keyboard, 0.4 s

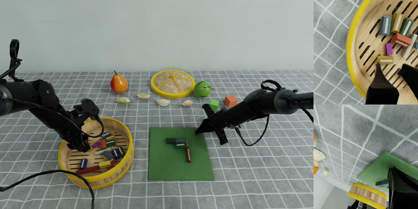R 153 488 379, -60 79 9, 31 34 -89, 0. L -230 450 307, 14 99 9, 63 -2 -78, 40. Camera 507, 0 68 73, 100 0 0

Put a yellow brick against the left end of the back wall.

L> d1 f12 w1
